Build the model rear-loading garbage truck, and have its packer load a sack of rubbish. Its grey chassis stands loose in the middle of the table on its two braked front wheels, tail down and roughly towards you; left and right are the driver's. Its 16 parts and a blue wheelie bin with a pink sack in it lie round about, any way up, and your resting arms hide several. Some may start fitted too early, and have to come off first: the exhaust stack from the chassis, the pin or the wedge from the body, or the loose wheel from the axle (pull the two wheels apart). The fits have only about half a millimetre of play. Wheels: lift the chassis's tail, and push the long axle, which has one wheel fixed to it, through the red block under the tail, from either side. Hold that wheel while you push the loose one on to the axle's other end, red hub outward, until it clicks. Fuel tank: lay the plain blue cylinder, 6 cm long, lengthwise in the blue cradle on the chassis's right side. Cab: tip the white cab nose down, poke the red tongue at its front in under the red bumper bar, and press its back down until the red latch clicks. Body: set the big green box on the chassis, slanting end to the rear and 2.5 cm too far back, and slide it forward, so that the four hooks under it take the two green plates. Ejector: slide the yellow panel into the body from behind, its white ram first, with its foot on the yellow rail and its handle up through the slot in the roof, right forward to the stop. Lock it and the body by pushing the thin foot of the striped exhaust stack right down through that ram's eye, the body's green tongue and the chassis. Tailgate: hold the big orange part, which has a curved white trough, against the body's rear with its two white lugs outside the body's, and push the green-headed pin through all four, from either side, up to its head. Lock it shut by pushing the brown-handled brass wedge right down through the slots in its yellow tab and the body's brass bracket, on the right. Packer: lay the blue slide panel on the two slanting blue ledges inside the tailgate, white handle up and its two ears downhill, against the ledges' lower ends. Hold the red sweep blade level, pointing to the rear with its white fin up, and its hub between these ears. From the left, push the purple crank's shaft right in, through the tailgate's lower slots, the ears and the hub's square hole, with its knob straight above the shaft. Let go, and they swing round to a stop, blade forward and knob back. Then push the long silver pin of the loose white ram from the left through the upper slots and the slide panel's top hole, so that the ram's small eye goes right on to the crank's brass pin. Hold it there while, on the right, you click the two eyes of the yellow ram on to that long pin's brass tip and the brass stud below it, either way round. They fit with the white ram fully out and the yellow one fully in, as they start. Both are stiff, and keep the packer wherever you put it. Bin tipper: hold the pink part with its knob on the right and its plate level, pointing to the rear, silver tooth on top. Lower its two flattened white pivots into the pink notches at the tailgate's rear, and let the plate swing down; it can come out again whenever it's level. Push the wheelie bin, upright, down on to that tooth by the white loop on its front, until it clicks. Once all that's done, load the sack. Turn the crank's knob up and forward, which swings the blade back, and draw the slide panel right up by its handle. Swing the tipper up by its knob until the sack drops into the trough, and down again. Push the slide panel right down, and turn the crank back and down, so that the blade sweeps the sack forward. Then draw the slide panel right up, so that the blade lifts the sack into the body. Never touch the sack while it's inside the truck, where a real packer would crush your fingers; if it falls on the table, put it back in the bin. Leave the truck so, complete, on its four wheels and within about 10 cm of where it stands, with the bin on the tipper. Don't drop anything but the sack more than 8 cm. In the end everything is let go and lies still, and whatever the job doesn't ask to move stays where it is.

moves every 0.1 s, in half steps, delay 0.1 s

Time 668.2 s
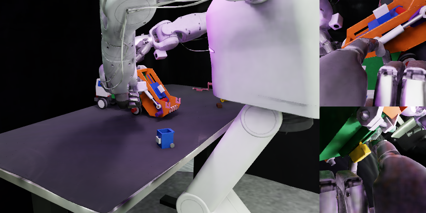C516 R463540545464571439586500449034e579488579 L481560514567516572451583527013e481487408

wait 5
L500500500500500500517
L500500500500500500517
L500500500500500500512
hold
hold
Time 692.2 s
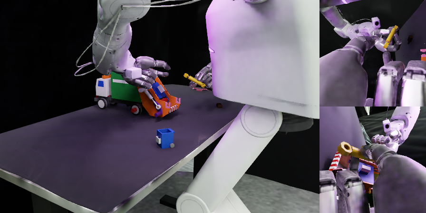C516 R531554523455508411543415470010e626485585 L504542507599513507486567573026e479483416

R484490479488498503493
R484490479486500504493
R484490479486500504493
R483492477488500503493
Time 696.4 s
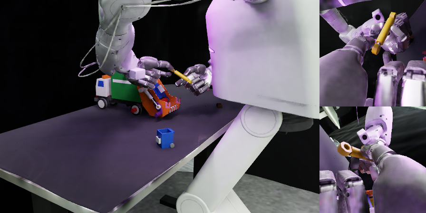C516 R518547506455473415550413501010e610498583 L507543507599514508485565574026e479484414

L504502500
L507502501
L507500501
L507500501
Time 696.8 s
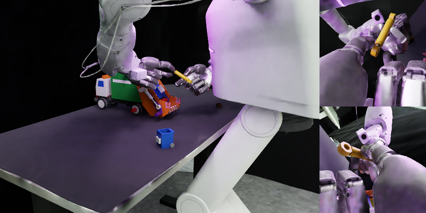C516 R518547506455473415550413501010e610498583 L508543507599514507485565574026e479484414

L504500500e503508492
L504502500e503510492
L506502499
L507500501
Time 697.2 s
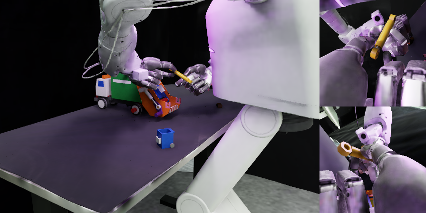C516 R518547506455473415550413501010e610498583 L509543507599514508485565574026e479485413

L507500501
L504500500
L504500500
L507502501
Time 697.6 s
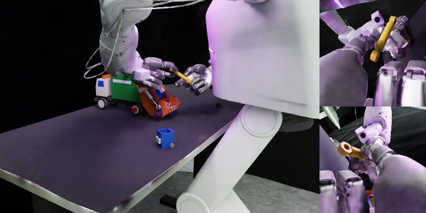C516 R518547506455473415550413501010e610498583 L510543507599514507485565574026e479485413

L507502501
L507500501
L504500500
hold
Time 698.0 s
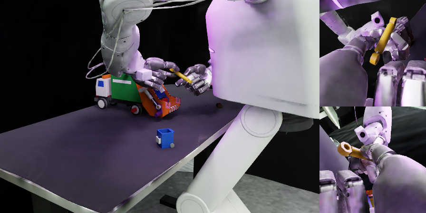C516 R518547506455473415550413501010e610498583 L512543507599514508485565574026e479485413

hold
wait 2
L500500500501500502473
L500500500501500502473
L500500500500500500491
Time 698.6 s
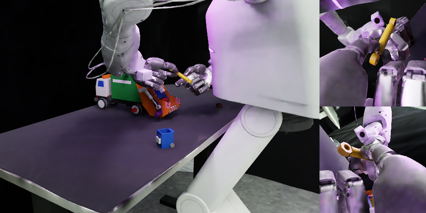C516 R518547506455473415550413501010e610498583 L512543507599515508485565575011e479485413

L500500500500500500491
L500500500500500500491
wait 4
R500500500500500500516
R500500500500500500516
R500500500500500500511
hold
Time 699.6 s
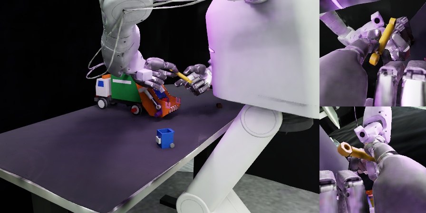C516 R518547506455473415550413501020e610498583 L512543507599515508485565575011e479485413

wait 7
R504502505
R507504510
R508506514
R507504512
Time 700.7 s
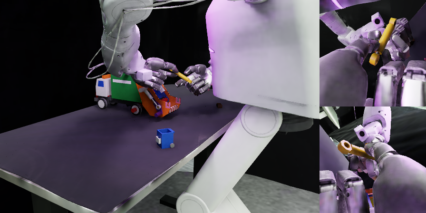C516 R519547507455473415550413501020e611497583 L512543507599515508485565575011e479485413

R505504511
R504504509
R506504508
R506504508
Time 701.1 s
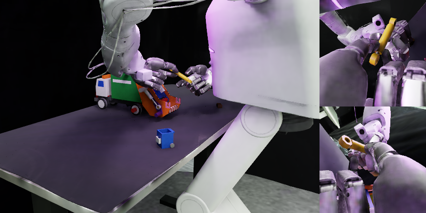C516 R520548509455473415550413501020e612497583 L512543507599515508485565575011e479485413

R506502508
R505502507
R502502505
R502502505
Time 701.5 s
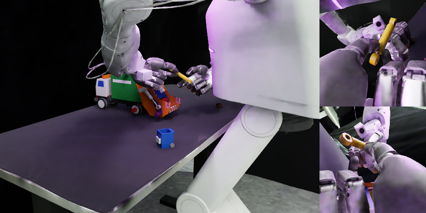C516 R520548511455473415550413501020e613496584 L512543507599515508485565575011e479485413

R505502507
R505504507
R503504507
R504502505
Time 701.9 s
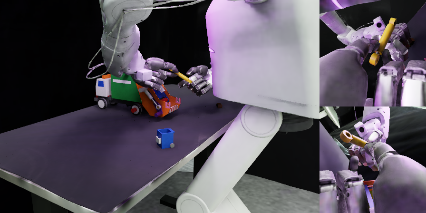C516 R521549512455473415550413501020e614496584 L512543507599515508485565575011e479485413

R504502505
R505502507
R505502507
R502502504
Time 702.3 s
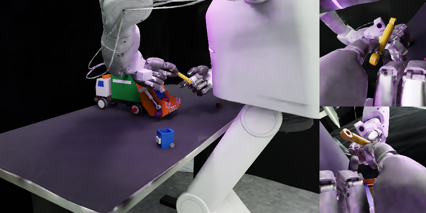C516 R522549513455473415550413501020e614496584 L512543507599515508485565575011e479485413

hold
hold
hold
R502500499500498500507 L489496500501486493491
R502500499500498500507 L478494501502472484491
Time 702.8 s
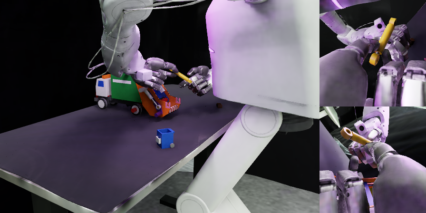C516 R522549514455473415550413501023e615495584 L511543507599512512483565574011e480486411

L475494498502468479491
L477494497502468479491
R491494504503506503500 L481494497502474486491
R483488510505510507500 L488496497502482490491
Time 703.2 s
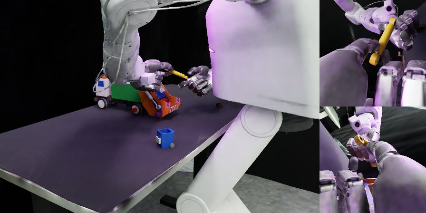C516 R521549514454474415551414499026e615495584 L506542507594499534475567570011e482487404

R480484513506512508500 L490496498500486491491
R480484513508512508500 L489498500500486491491
R483486510507510506500 L491498500501488493491
R483486510505510507500 L491496500501488493491
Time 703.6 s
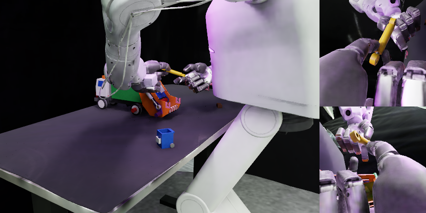C516 R517546516449475418555417491026e615495584 L504541507590493543473568568011e483488401

R480484513505510507500 L489496500501486493491
R479484512505512507500 L490496498501486493491
R479484512508512508500 L490496498502486490491
R483486510507510506500 L491498500501488493491
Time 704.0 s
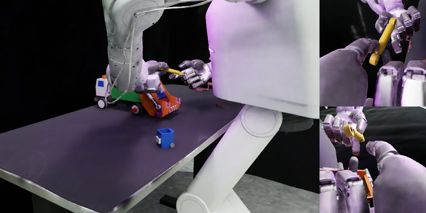C516 R513543519443477421558420482026e614496584 L502540507585487552470569566011e484488398

R483484510505510507500 L491498500501488493491
R481484511506512508500 L489496500500486491491
R479486512508512508500 L489496500500486491491
R479484512508510508500 L490496498501486493491
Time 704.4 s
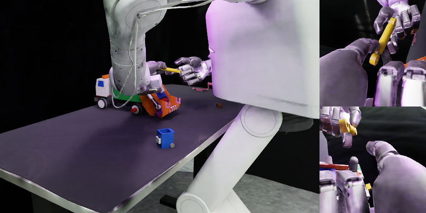C516 R509539521438477425560425473026e613496584 L500540507578482560468571563011e485489396

R483484510505510507500 L491496500501486493491
R483486510505510507500 L491498500501486493491
R481486511505510507500e502516495 L491498500503488492491
R479484512506512508500e504518494 L488496499502486490491
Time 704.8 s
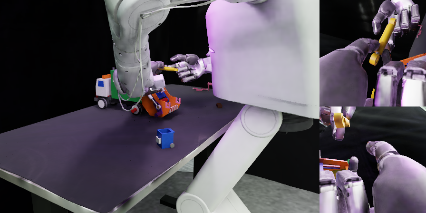C516 R504536524433477429562429465026e612497583 L498539507571477567466572561011e486489394

R481488513507512506500 L488496499500486491491
R483486510507510506500 L491496500501488493491
R483484510505510507500 L491496500501488493491
R481484511506510508500 L491498500501486493491
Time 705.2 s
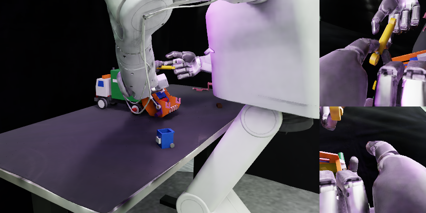C516 R501533526429477434561434457026e612500582 L496539507562473573464574558011e487490392

R479486512508512508500e499520492 L491496500501486493491
R479484512507512506500e500524489 L491496500500486491491
R483488510504510505500 L491496500500486491491e510510487
R491494504502504504500 L484496498501480488491e512514484
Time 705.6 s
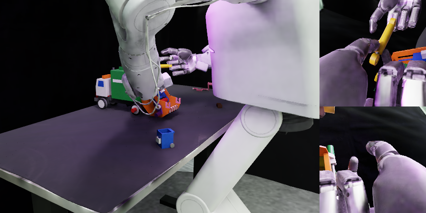C516 R496530529424477439561439448026e611503581 L494538507553469579463575554011e489491390

L477496497503470481491
L477492497502466479491
L478492499503468481491
Re512514493 L478490505503470481491
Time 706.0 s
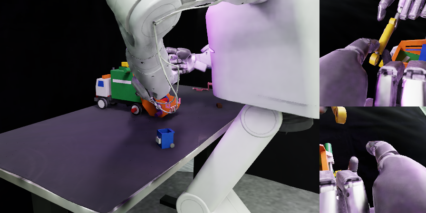C516 R496530529424476439561440448026e611504581 L488536506527461588462580547011e490493388

Re514516492 L483488512502472484491
L489490509501480488491
L497492512502492495491e508520499
L501492517e507520501
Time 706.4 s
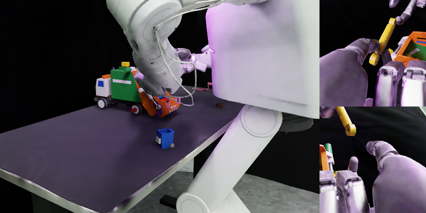C516 R496530529425476439561440448026e612505580 L486534509511458590462582542011e491495389

L503496516
L500492515
L500492515
Re510512493 L501494513499498498491
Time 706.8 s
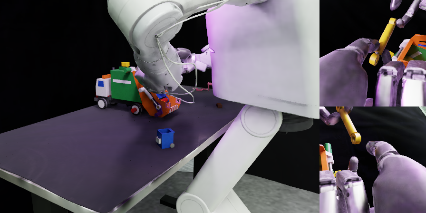C516 R496530529425476439561440448026e612506580 L486533512511459590463583542011e491498390

Re510514493 L501494513e506516499
L500494511e508518499
L503498507
L501496508
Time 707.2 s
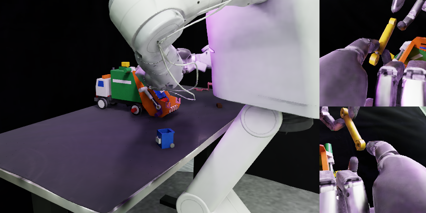C516 R496530529425476439561440448026e613507579 L486532514510459591463583542011e491500391

L501496508
L501496506
L499496507
L499496507e508516499
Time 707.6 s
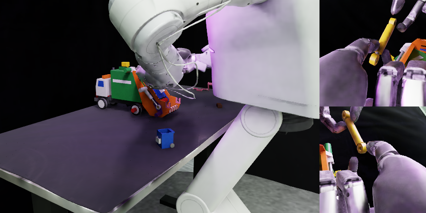C516 R496530529425476439561440448026e613507579 L486531516510459591463583542011e492501391

L501496506e510518498
Re507510495 L502500505
Re508510494 L501496508
L501496506500498500491
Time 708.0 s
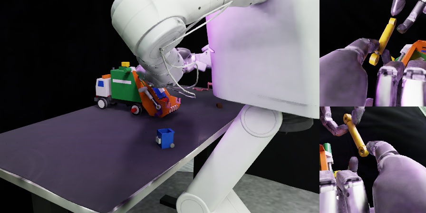C516 R496530529425476439561440448026e614508578 L487530517510459591463583542011e492502392

L501496506
L501496506
L501496506e508514499
L500496504e508514499
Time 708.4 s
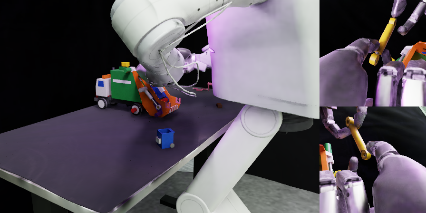C516 R496530529425476439561440448026e614508578 L486529518509459591462583542011e492503392

hold
hold
hold
R497498499
R495498498
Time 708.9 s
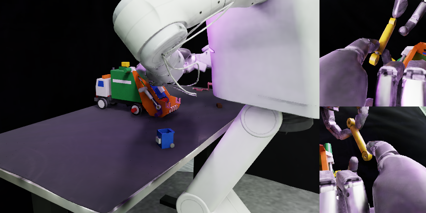C516 R496530529425476439561440449026e614508578 L486529518509459591463583541011e493505392

R495498498
R495498498
R495496498
R496498500
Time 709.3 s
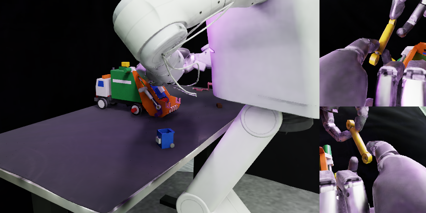C516 R495529528425476439561440449026e613509578 L486529518509459591463583541011e493505392

R495498498
R495498498498500501500
R495498498
R494498496
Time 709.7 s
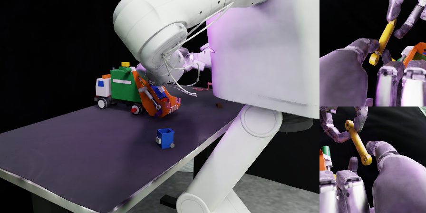C516 R494529527425475439561440449026e612509578 L486529518509459591463583541011e493505392

R494498496
R496500500
R496500500
R495498498
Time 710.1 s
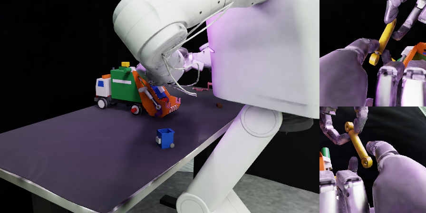C516 R493528526425475439561439449026e611510577 L486529518509459591463583541011e493505392

R494498496
R494498496
R495498498
hold
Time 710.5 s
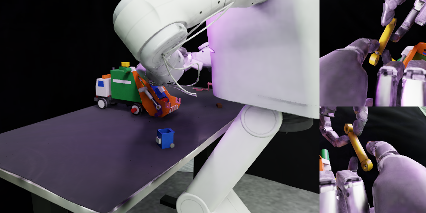C516 R492528525425475439561439449026e610510577 L486529518509459591463583541011e493505392

R497500499
R495500498
R494500496
R494498496
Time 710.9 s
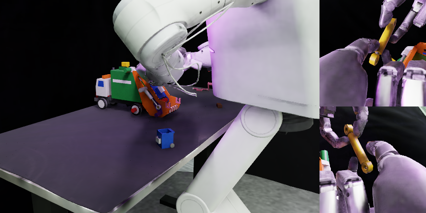C516 R491528525425475439561439449026e609510577 L486529518509459591463583541011e493505392

R494498496
R496500500
hold
hold
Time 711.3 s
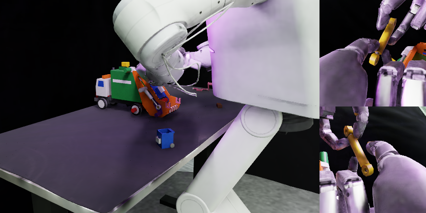C516 R490527524425475439561439449026e608511577 L486529518509459591463583541011e493505392

hold
hold
R500500500499500498472
R500500500500500500472
R500500500500500500491
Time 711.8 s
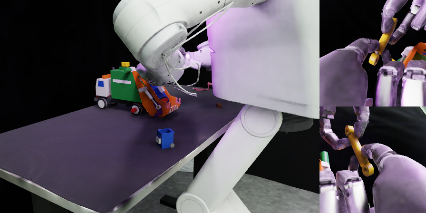C516 R490528524425475439561439449011e608511577 L487529518509459591462583541011e493505392

R500500500500500500491
R500500500500500500491
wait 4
L500502500502500499514
L500500500502500499514
L500500500500500500511
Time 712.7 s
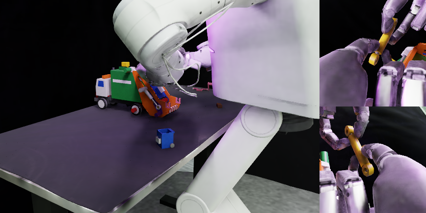C516 R490528524425476439561439449011e608511577 L487529518509458590463583542019e493505392

hold
hold
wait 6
L505504496
L508508492
